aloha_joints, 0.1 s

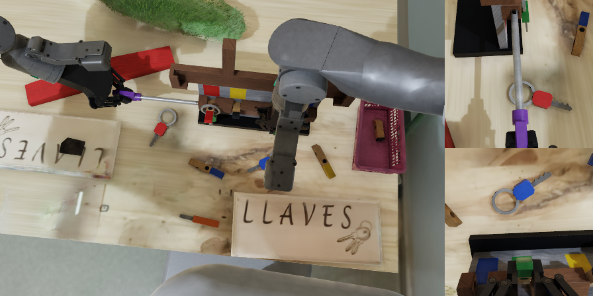R joints 106 10 -123 -89 5 -20 58, 380 -7 129, 1 0 -100, -6 100 0, 13. L joints -62 68 85 -73 -41 -9 -68, 411 293 92, 4 -71 -70, -100 -7 1, 10. Camera 130 53 841, 27 5 -96, 17 -99 0
[-1.089, 1.194, 1.486, -1.282, -0.722, -0.155, -1.189, 0.14, 1.849, 0.174, -2.141, -1.551, 0.092, -0.347, 1.010, 0.19]

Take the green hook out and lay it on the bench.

[-1.089, 1.194, 1.486, -1.283, -0.722, -0.155, -1.190, 0.01, 1.871, 0.197, -2.136, -1.644, 0.100, -0.293, 1.011, 0.02]
